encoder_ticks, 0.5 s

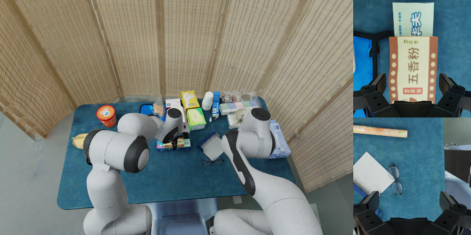R joints -1 -40 -1 -154 -1 113 44, 325 -260 295, -2 0 -100, -100 1 2, 85. L joints 7 19 -28 -134 17 150 4, 474 48 65, -1 -1 -100, -99 -11 1, 74. Camera -84 47 1225, 54 -1 -84, 3 -100 3
2040,1589,2036,292,2042,3331,2551,85,2127,2267,1727,523,2242,3754,2095,74

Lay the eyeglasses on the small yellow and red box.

2046,1602,2041,284,2046,3351,2553,62,2138,2237,1712,518,2220,3735,2110,74
